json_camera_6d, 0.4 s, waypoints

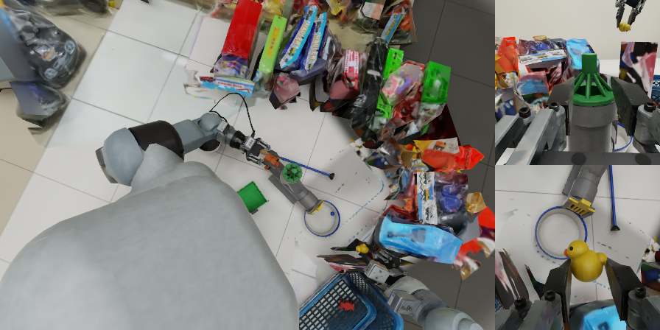R 366 262 801, -19 -30 94, 35 -91 -22, 30. L 112 -7 917, 85 48 -20, -51 85 -14, 33. Camera 1191, 0 -16 -99
{"right": {"position": [0.366, 0.262, 0.801], "rotation": [-0.919, -0.283, -0.274, 0.346, -0.913, -0.218], "gripper": 0.030}, "left": {"position": [0.112, -0.007, 0.917], "rotation": [-0.102, -0.227, -0.969, -0.514, 0.846, -0.144], "gripper": 0.033}}

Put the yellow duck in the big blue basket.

{"right": {"position": [0.379, 0.303, 0.764], "rotation": [-0.931, -0.322, -0.174, 0.359, -0.896, -0.261], "gripper": 0.000}, "left": {"position": [0.112, -0.007, 0.917], "rotation": [-0.101, -0.226, -0.969, -0.514, 0.846, -0.144], "gripper": 0.034}}
